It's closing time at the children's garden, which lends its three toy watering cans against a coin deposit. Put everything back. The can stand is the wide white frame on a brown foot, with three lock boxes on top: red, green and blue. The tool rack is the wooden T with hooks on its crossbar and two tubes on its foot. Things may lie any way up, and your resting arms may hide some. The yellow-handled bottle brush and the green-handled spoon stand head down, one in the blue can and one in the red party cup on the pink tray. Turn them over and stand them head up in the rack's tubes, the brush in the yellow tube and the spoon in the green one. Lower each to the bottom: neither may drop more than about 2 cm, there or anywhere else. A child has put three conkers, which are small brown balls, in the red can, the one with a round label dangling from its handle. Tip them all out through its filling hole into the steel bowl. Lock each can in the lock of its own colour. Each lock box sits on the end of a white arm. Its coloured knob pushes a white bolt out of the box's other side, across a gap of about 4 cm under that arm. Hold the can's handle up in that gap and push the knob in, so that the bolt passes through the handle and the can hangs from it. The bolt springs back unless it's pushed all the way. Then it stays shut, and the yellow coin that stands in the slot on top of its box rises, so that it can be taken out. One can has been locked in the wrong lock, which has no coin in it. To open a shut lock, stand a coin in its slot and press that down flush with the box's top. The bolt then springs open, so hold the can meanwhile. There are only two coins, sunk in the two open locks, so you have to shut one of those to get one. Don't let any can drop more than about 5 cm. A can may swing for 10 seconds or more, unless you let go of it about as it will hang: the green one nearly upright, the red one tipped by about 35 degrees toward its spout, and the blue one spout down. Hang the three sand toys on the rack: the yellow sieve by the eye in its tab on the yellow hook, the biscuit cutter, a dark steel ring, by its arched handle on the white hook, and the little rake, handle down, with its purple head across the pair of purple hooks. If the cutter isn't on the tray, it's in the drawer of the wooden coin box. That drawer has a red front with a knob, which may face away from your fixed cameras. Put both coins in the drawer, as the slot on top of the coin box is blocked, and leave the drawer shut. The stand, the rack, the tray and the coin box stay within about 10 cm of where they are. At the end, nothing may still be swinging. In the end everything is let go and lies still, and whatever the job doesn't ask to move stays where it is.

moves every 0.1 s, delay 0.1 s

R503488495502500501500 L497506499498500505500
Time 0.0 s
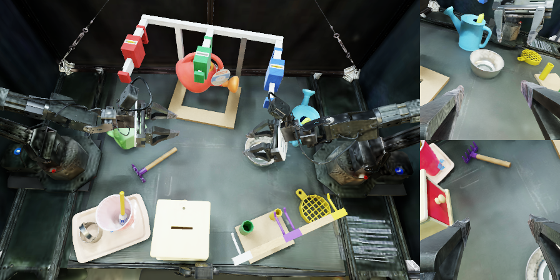C563 R528667332415552506526533591062 L481658343598519511515474405063

R507477491504501503500 L494512499496500510500
R510465486503501504500 L492515498495500513500
R509457484502500505500 L492511499494500513500
R508460487501501505500 L494507500495499511500
R509459487499501504500 L493505501496498511477
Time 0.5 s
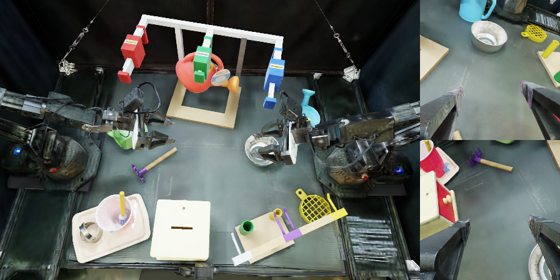C563 R532658328414550509526530592062 L477667342592538508521470407063

R511458486498501503500 L493506500496498513477
R509460487498500502500 L494505499496498511487
R511460486498499501500 L492507498496497514500
R513458487497499500500 L489509497495496517500
R513461488497499499500 L487511495499498519500
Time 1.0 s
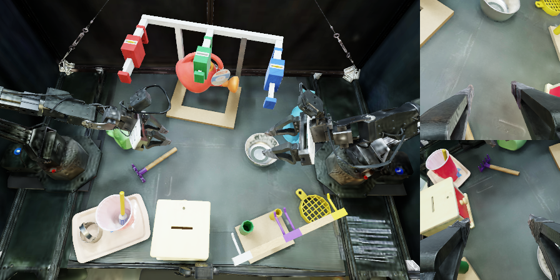C563 R537646323413549509527532591062 L473674341582557506530466411041

R512465489498498499500 L486513493499498520500
R509472491 L487514491499497521500
R507477493499498500500 L487515491499497521500
R503483496 L487515491500496521500
R500488499 L486516491501494521500
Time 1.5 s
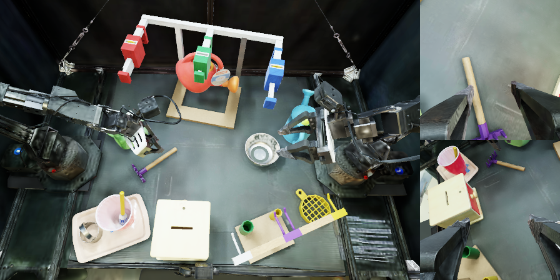C563 R542635318415553506527533591062 L465682338558581508545476414041

R499490500 L487514491503494519500
R499490500 L489512493503495516500
R498490500 L494507495502497511500
R498490500 L496505497502497508500
R498493501 L498504498502497506500
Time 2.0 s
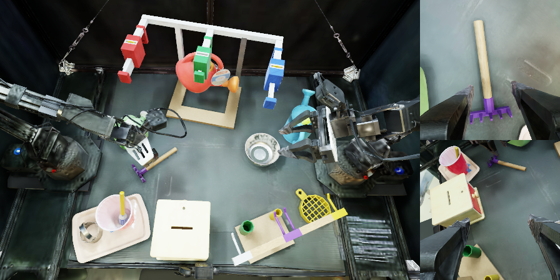C563 R543633318415553505526534590062 L458690334531594513558493419041

R499496500 L498503497501498505500
R499498500 L499502498501499504500
L500502499501499502500
L501502499501498502500
L500503499
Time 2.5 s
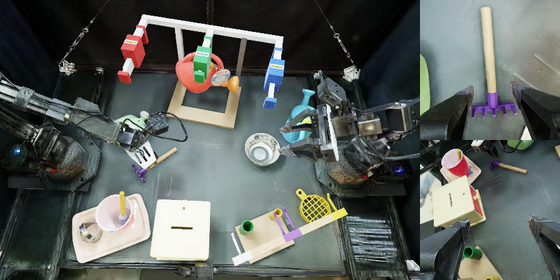C563 R542632318415552505526534591062 L455694333522596516561499421041

L501502499501499501500
L502499499
L502498500
L502497500
L502497500
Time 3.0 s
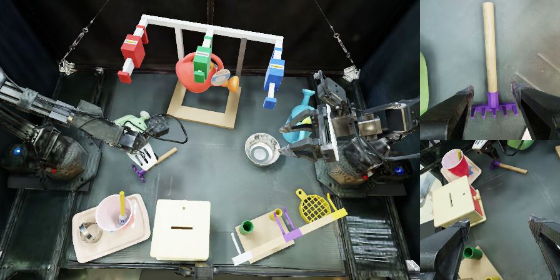C563 R542632318415552505525534591062 L455695333520597517562501422041

L503497500
L503497500
L502497500
L502498500
L502498500
L501498500
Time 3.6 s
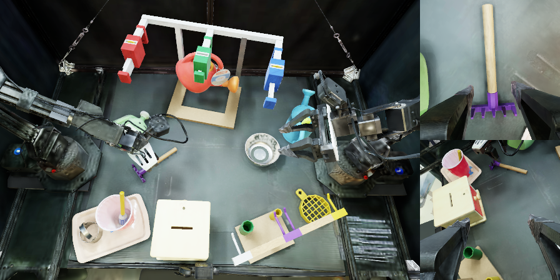C563 R542632318415552505525534591062 L455695333520596517562501421041

hold
hold
L502510502499500501500
L503521503
L503527505
L501527506499499502500
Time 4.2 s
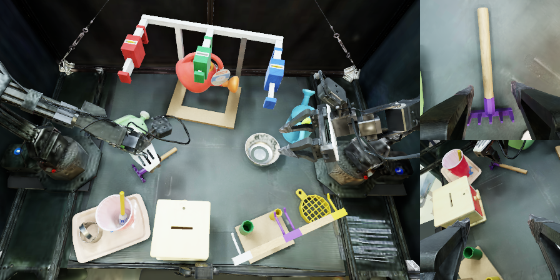C563 R542632318415552505525534591062 L457696333521596516561500421041

L499522506
L497520505
L496517504
L496516504
L496515504
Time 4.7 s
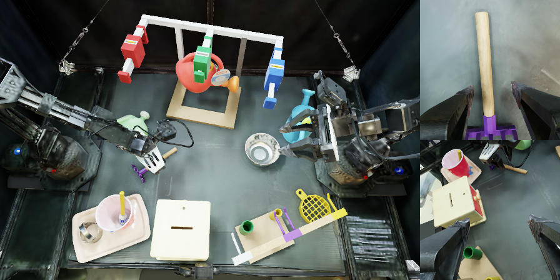C563 R542632318415552505525534591062 L459704334521597515561499421041

L495512503
L495511504
L494512504
L495513504
L495510504
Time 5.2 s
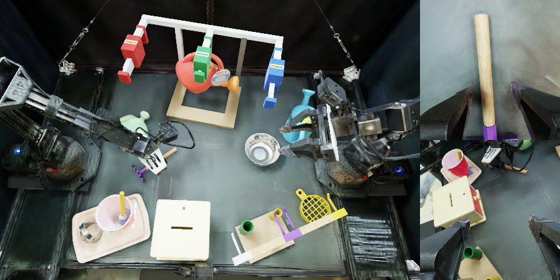C563 R542632318415552505525534591062 L460708335521597515561499421041

L493507503
L493505503
L493505503
L493505503500499502494
L493505502499499502494
L495503502499499501489
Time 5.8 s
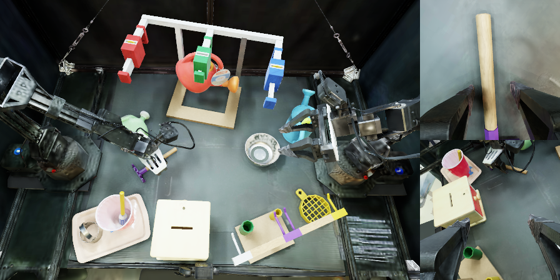C563 R542632318415552505525534591062 L460709335520597515562500421038

L497502501500500501489
L498501500500500501489
L499501499500500500489
L500500499500500500489
L500500500500500500489
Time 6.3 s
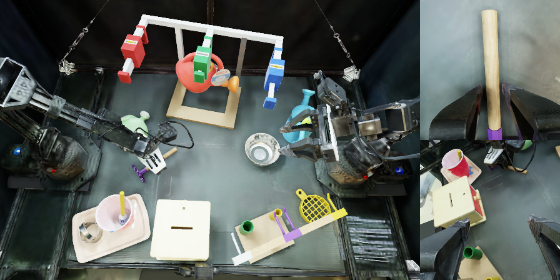C563 R542632318415552505525534591062 L459710335519597515562500422019

L501500500500500500491
L500500499500500500493
L500500499500500500495
L501500499500500500495
L500500500500500500504
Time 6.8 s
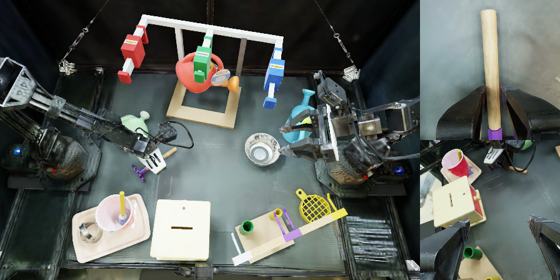C563 R542632318415552505525534591062 L459710335519597515562500422014

hold
hold
hold
L501488500
L500477500
L505471498498499500500
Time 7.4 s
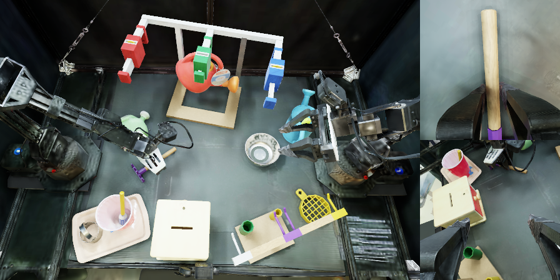C563 R542632318415552505525534591062 L458710336518597515563500422014

L513470495496497499500
L523477489491493501500
L530482485486489502500
L533487484483486503500
L535489483482486503500
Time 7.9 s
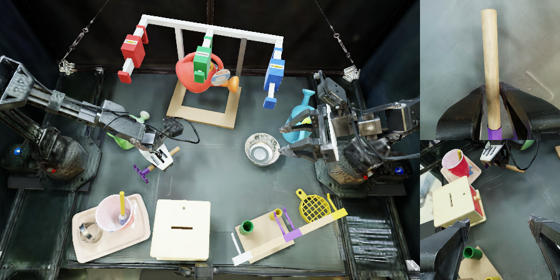C563 R542632318415552505525534591062 L464701331512599505569495428014

L537489483481486503500
L537489483481487502500
L538488483480487502500
L538486483480487502500
L539484482480487501500
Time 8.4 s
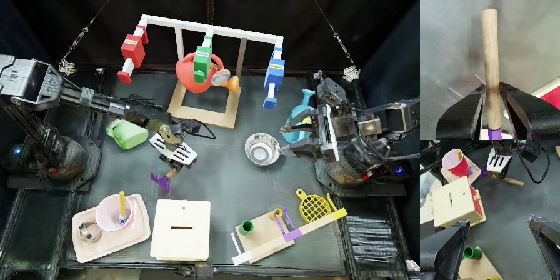C563 R542632318415552505525534591062 L478699323507597479583483447014

L540481481480488500500
L540479482480488500500
L540477482480488500500
L528482489486492499500
L528481488486492500500
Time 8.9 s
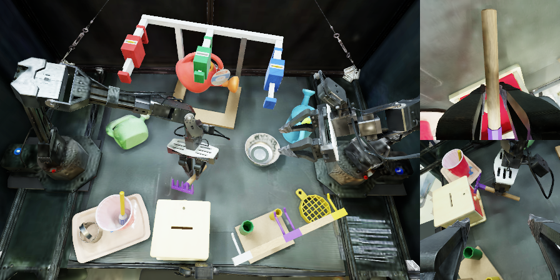C563 R542632318415552505525534591062 L493694314509588454591474468014

L533477486484490500500
L526480489488492500500
L527478489487491499500
L531475486484490500500
L526478490488492499500
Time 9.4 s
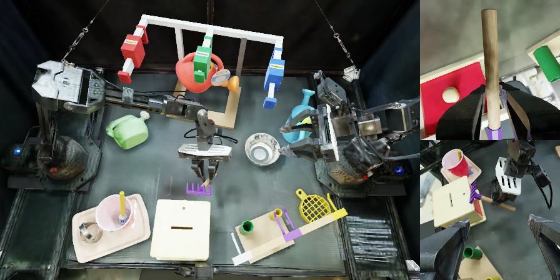C563 R542632318415552505525534591062 L503689308513578439595473485014

L527476489487492500500
L532473486484490500500
L525476490487492499500
L527474490486492500500
L531470487483490501500
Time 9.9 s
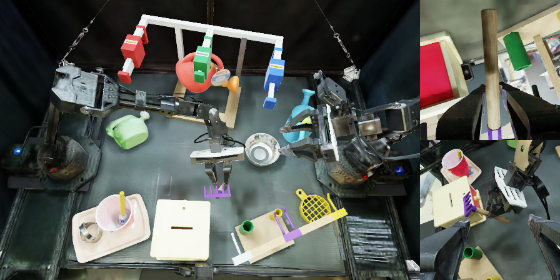C563 R542632318415552505525534591062 L513684302518565427597476502014

L524475491487493500500
L525473490487492500500
L530468487484491501500
L534465483481490503500
L533466483481490502500
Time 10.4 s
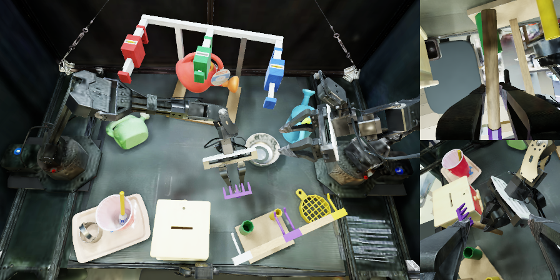C563 R542632318415552505525534591062 L525678298525550417597485520014

L523470486486494500500
L519472488489495499500
L518472490490495499500
L517473490490495499500
L513476492492497499500
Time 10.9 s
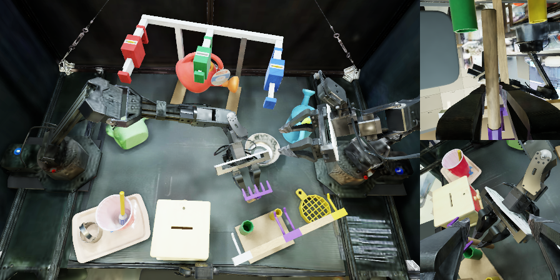C563 R542632318415552505525534591062 L534672293532537412595495532014

L511477494494497499500
L510477494494498498500
L509476494495498498500
L508478494495498498500
L507478495496498497500
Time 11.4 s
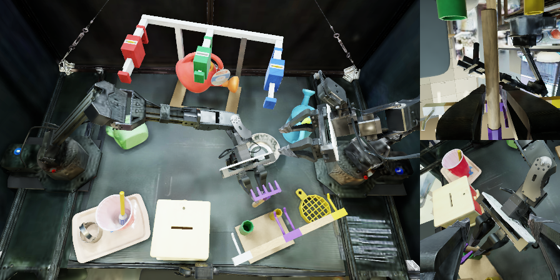C563 R542632318415552505525534591062 L538670291534531411593500536014

L507478495496498497500
L508477495495498498500
L506479496496499498500
L503480496497500497500
L502480498498500496500
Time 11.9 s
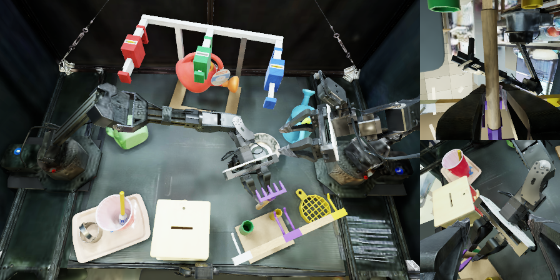C563 R542632318415552505525534591062 L540669290536529411593502538014

L502480498498500496500
L502481498498500496500
L501481497498500497500
L501483499499500497500
L500487499
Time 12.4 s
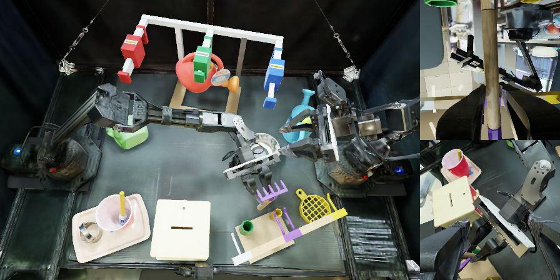C563 R542632318415552505525534591062 L541667289536527411593502538014

L499488499
L499490500
L499491500
L499494500
L500497500
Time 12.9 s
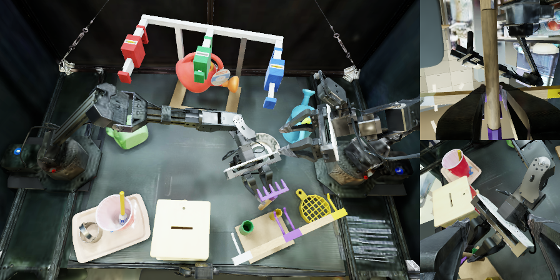C563 R542632318415552505525534591062 L541665289536526411593500538014

hold
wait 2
L502499493
L505497487
L506499482499500499500
L507501479
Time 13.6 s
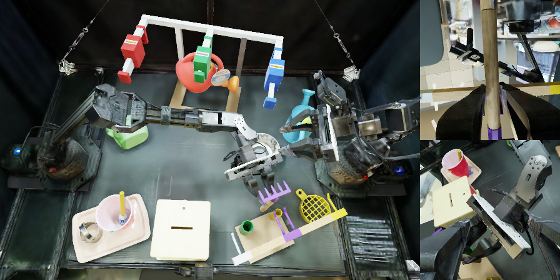C563 R542632318415552505525534591062 L541662286536526410593499538014

L508506480
L509512482
L510518484
L509520484
L507521489
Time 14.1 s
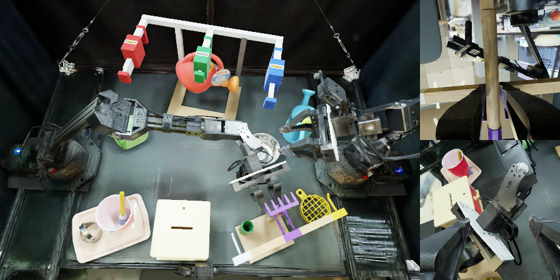C563 R542632318415552505525534591062 L544659278537524410593497538014

L507522492
L506521491
L505520492
L504523495
L504523498
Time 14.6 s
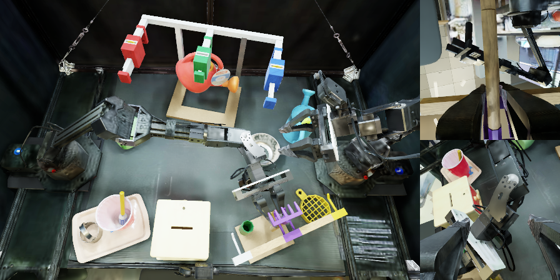C563 R542632318415552505525534591062 L546660274537524410593497537014

L504524498
L503525499
L503524499
L503522499
L502522499
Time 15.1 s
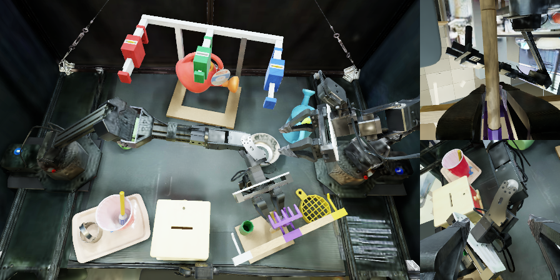C563 R542632318415552505525534591062 L546663273537524410593498537014

L502520500
L502520500
L502520500
L501519500
L501513500
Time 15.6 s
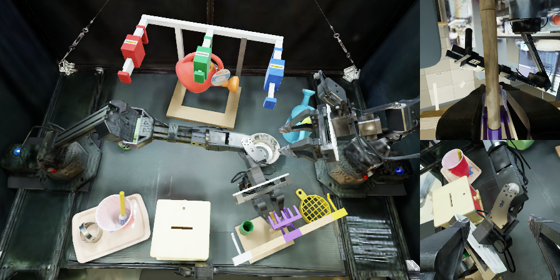C563 R542632318415552505525534591062 L546665273537524410593498538014

L500508500
L500506500
L500504500
hold
hold
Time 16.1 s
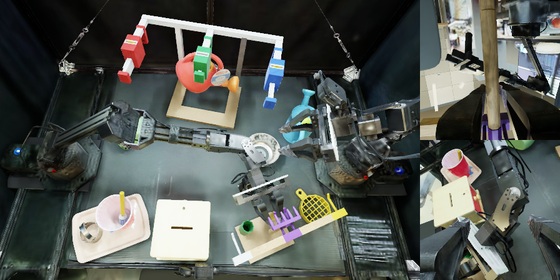C563 R542632318415552505525534591062 L547668273537525410593499538014

hold
L500501500500500500517
L500500500500500500517
L500500500500500500512
hold
hold
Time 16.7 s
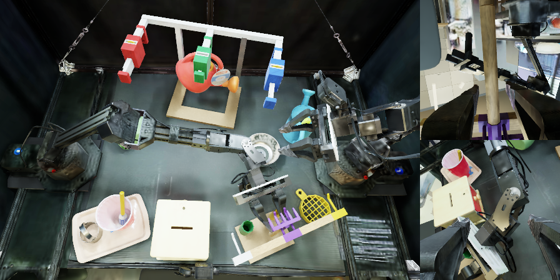C563 R542632318415552505525534591062 L547668273537525410593499538029

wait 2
L497498507
L494497514
L491491523
L491481531
L488474534501500496500
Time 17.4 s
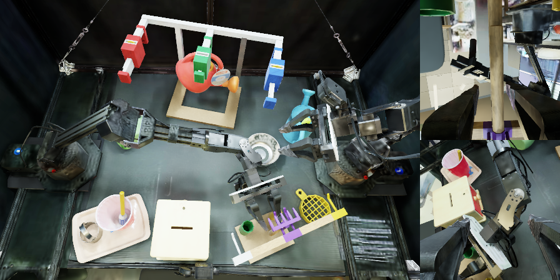C563 R542632318415552505525534591062 L544672276535526410593502537029

L484474531503501495500
L474477517508505492500
L465480506513509489500
L460483498515511488500
L458483496516511487500
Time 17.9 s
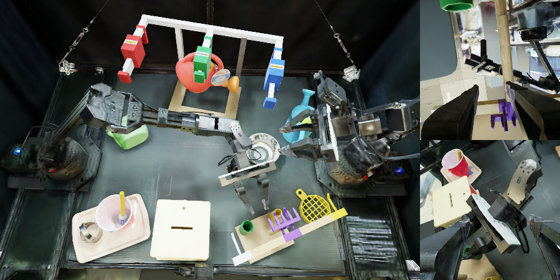C563 R542632318415552505525534591062 L536668284532531411595493531029

L457485494516512487500
L457486494516512487500
L457489494516512487500
L458490495516512487500
L459491496516512487500
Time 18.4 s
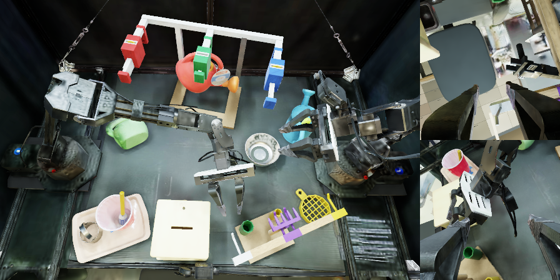C563 R542632318415552505525534591062 L518665282523547415595471509029

L459492496516512487500
L459492497515512487507
L459494497515513487507
L459495498515513487500
L460496498515513486500
